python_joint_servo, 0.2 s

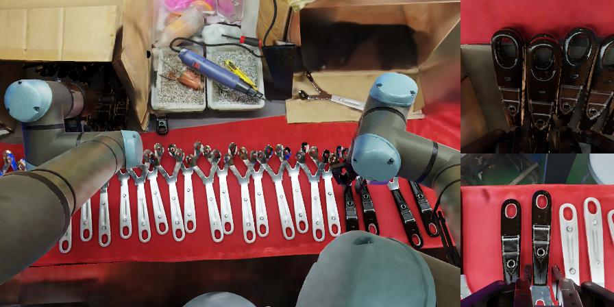R joints 67 -79 122 -117 -98 -23, 394 -282 38, -31 -1 -95, -3 100 0, 27. L joints 93 -64 119 -176 -97 -1, 621 351 49, 50 -9 -86, -2 99 -12, 27. Camera 147 8 892, 36 1 -93, 2 -100 0
right.servo_j([1.168, -1.386, 2.130, -2.040, -1.708, -0.404])
right.gripper.move(0.027)
left.servo_j([1.617, -1.118, 2.082, -3.068, -1.700, -0.021])
left.gripper.move(0.027)

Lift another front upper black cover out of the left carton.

right.servo_j([1.169, -1.417, 2.110, -1.992, -1.708, -0.403])
left.servo_j([1.616, -1.163, 2.091, -3.035, -1.700, -0.022])
left.gripper.move(0.000)
